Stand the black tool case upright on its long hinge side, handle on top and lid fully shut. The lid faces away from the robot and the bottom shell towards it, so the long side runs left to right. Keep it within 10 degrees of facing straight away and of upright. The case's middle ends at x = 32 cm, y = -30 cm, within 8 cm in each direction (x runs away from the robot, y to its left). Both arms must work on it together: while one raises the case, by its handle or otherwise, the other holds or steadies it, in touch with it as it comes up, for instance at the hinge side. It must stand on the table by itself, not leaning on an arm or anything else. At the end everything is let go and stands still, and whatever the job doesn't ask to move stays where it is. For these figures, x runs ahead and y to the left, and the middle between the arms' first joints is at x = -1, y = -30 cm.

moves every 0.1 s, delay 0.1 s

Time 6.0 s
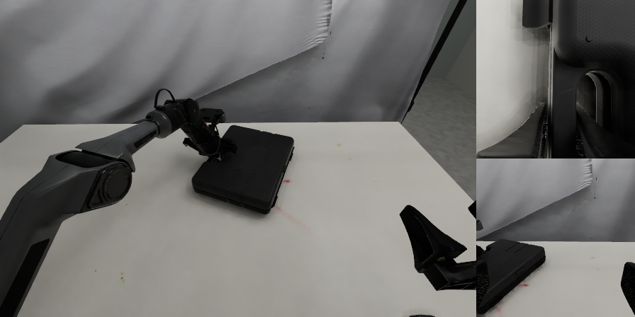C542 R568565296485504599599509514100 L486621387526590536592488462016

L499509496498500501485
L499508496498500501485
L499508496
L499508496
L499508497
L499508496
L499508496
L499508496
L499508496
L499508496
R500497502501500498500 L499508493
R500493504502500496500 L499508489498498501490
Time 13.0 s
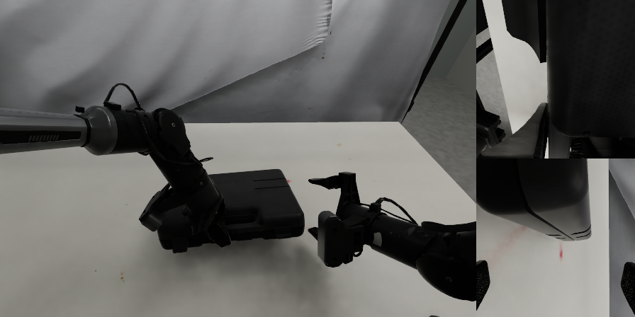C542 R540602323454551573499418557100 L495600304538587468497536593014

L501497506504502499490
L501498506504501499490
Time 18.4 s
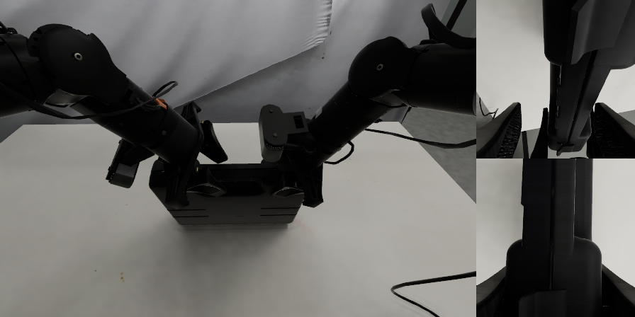C542 R517578319456589511500487599053 L495567314552584517500480598055

R498488515495496504490 L486531508488497511500
R497490514498497504490 L486532506487497511500
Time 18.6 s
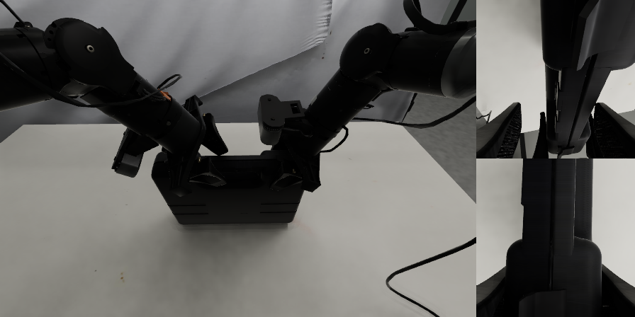C542 R517578323456590504500495600053 L495567319551584518500479598055

R497490515499497504490 L486531506487497510500
R497490513500497504490 L486531502487497510500
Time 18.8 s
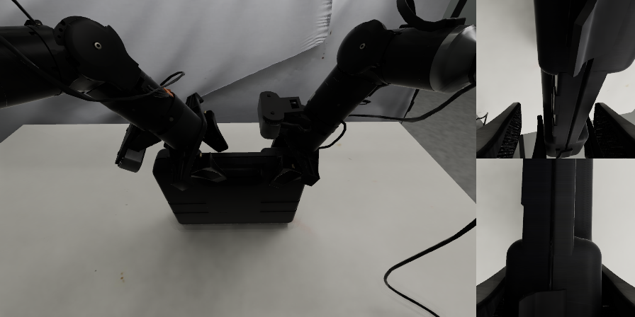C542 R517578325456590501500499600053 L495567322550584518500479598055

R497491513502497505490 L486531499486497510500
R496492513503498506490 L487531498486497510500
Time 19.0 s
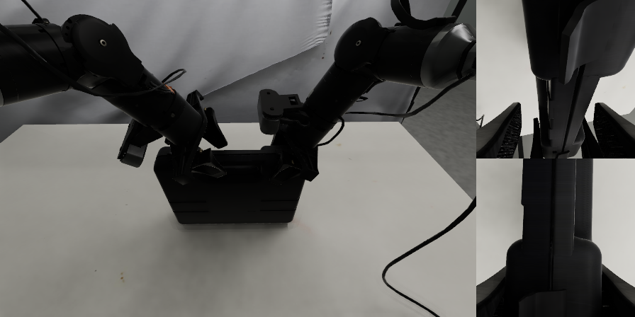C542 R517578325456590500500500600052 L494567324550585518500479598055

R496492513503498506490 L487531498486497510500
R496492514504498506490 L487531497486497509500
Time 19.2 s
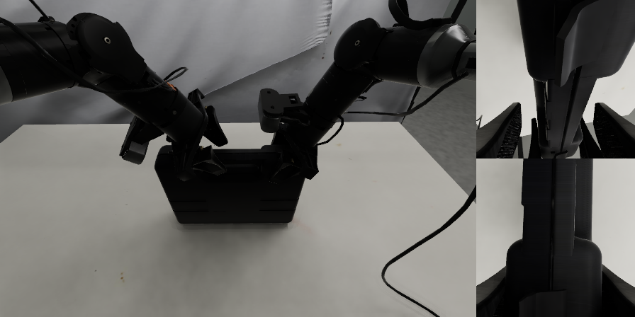C542 R517578326455589499500502600052 L494567325550585518500479598055

R496492514504498506490 L487530495486497509500
R496492514505499506490 L487530494485498509500
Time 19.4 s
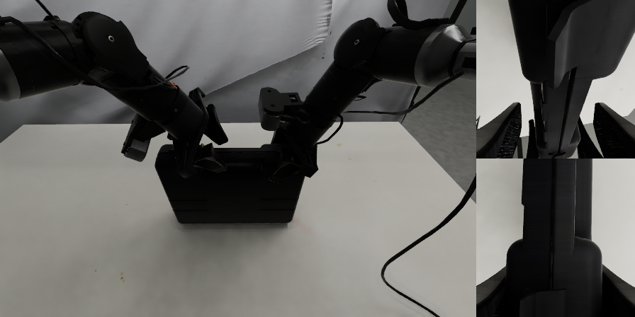C542 R517578327454589498500503600052 L494568327550585518500480598055

R496493515505499507490 L487529494484498509500
R496493514505499506490 L487530492484497509500
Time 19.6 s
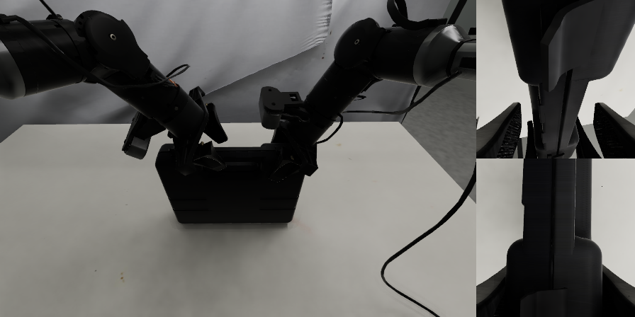C542 R517578327453588497501503600052 L494568328549586517501480598055

R496492514506498505490 L488529489485497508500
R496493512506498505490 L489529488486497508500
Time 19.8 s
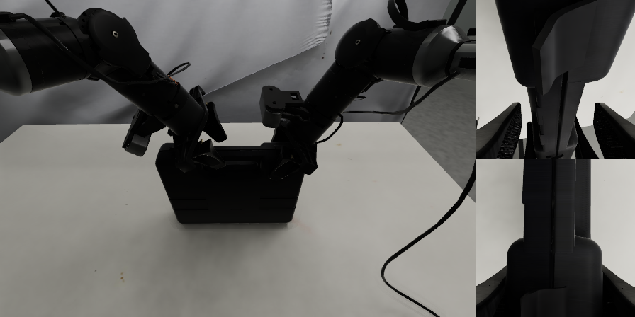C542 R517578328452588497501504600052 L494568329549586516501481598055

R496493511506498504490 L489529488486497508500
R497492511506498504490 L489529487486497508500
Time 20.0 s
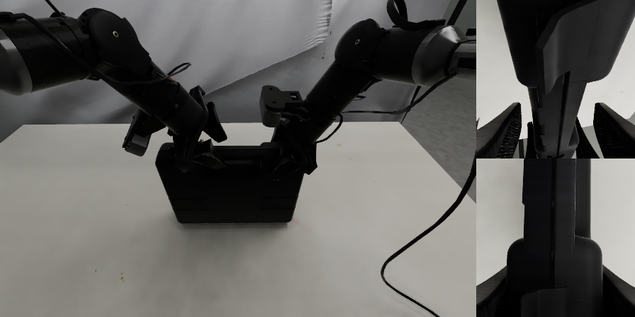C542 R517578328452588497501504600052 L494568329549586516501481598055

R497492511506498504490 L489529487486497508500
R497493510506498504490 L490524489488497507500
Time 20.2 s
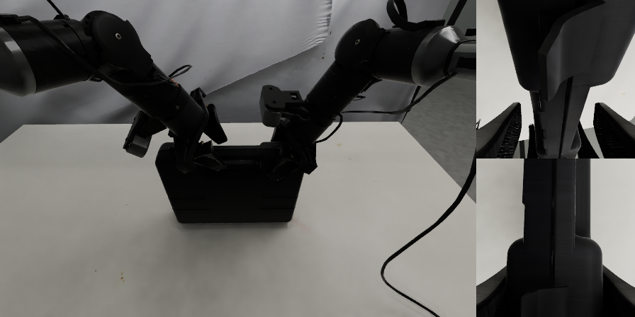C542 R517578328452587497501504600052 L494569328548587514502483599055

R498493508505499503490 L491518491491497505500
R498494507504500502490 L494511494494498503500
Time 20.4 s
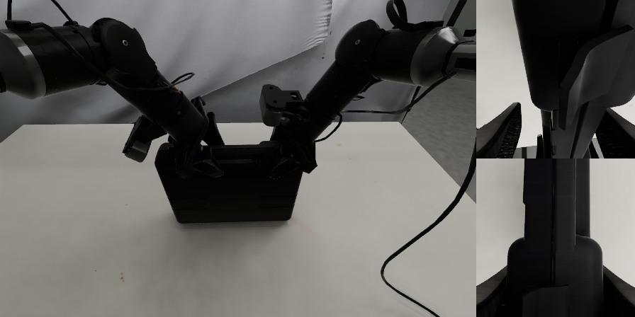C542 R517578329450587497499502600052 L492573327545589509501489599055

R499494505503501501490 L497506497497499502500
R499494504 L499503498
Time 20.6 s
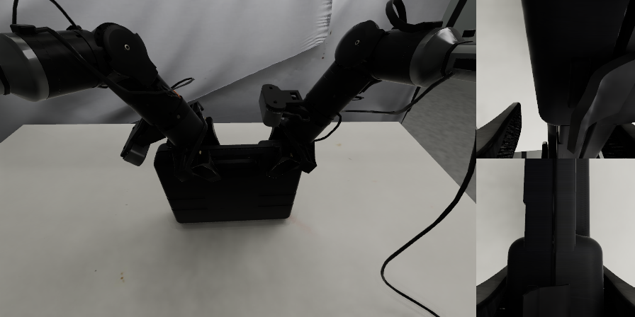C542 R516578330450587498497501600052 L491574326543590508500492600055

R499495503
R500495503
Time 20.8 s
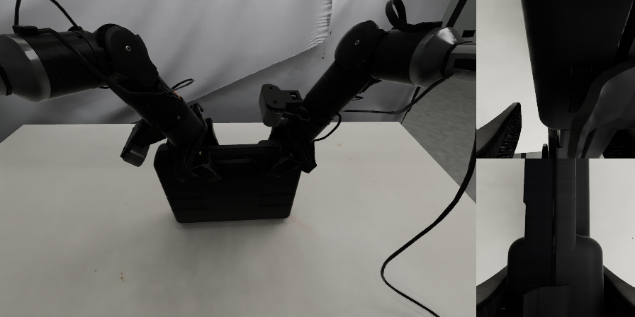C542 R516578330450586498497500600052 L491574326543590507499492600055

R500495503
R500497506501502501506 L500500506500500500515
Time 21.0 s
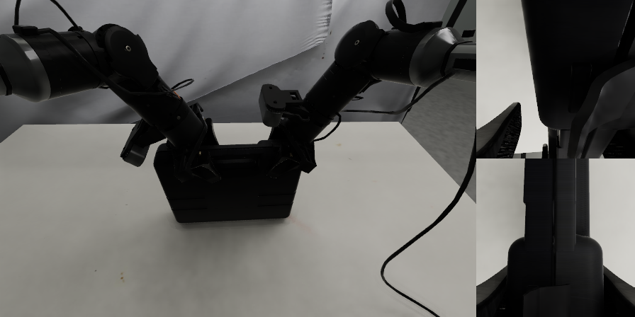C542 R516578330450586498497500600052 L491574326543590508499492600055

R500498509 L499500513500500500515
R500500511501501501509 L500496517500500500524
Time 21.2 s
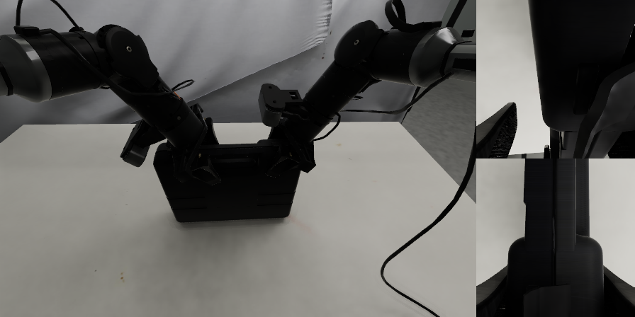C542 R516578331450586499498500600052 L491575326542590507499493600065

R501501511 L499490520501500499517
R502502507500501500514 L498479517504499498517
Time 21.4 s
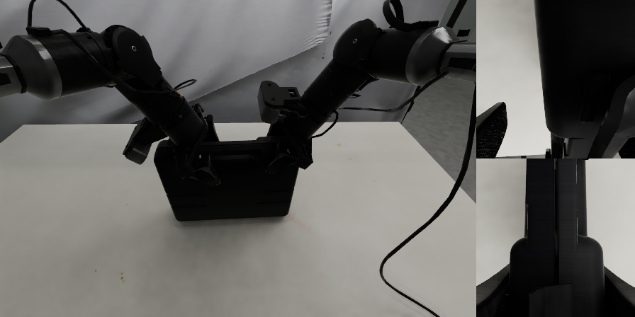C542 R515578333449586501499498600052 L491576329542591505499494600081

R502502502 L497471514507498497509
R503507498497499499500 L493466510509498497510
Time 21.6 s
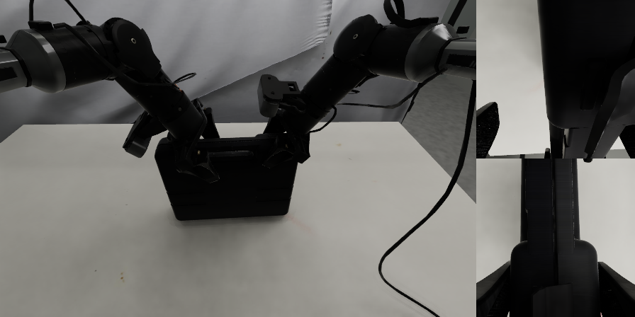C542 R515575336447585506501494600061 L490574331542590506499494600091

R505514492494498497500 L489463508510498496506
R506517490493497496500 L483463505511499497500
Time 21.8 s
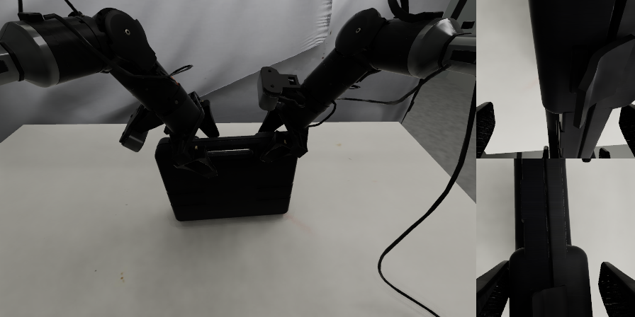C542 R514573338446584508502491600065 L489571332543590509497491600097

R507519489493497496500 L481467504511499498500
R507519488492497496500 L484473502510500499500
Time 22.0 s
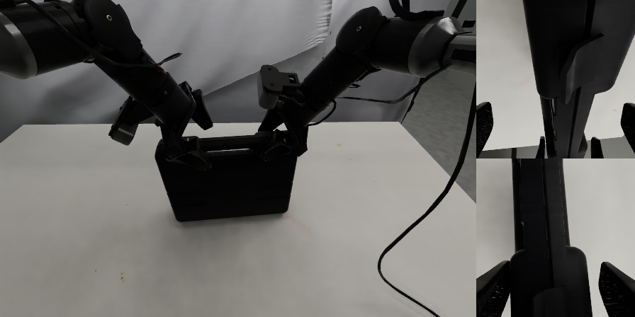C542 R514573338445583509502491600065 L486565333544589515495486599098

R507520487492497495511 L486479501509501499500
R507520487492497495511 L488483500507501499500
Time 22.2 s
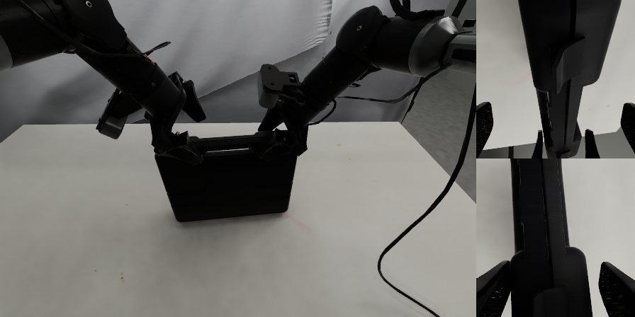C542 R514573339445583509502491600068 L484563333543589517496484599098

R506519487492497496506 L489485500506501499500
R506518488493497496500 L491486500506501499500
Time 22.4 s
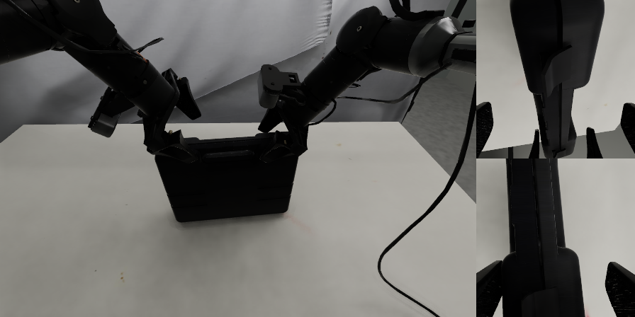C542 R514573339445583508502492600076 L481561333543588519496481598098

R506515489494497496500 L492486500506501499500
R504510492496498497500 L494488500505501499500
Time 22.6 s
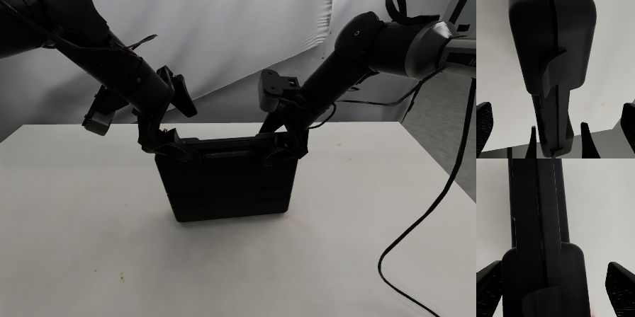C542 R515575337446584506502494600076 L480560333543588520496480598098

R502504495498499498509 L494488500505501499500
R500501498500499499509 L494487500505501499500
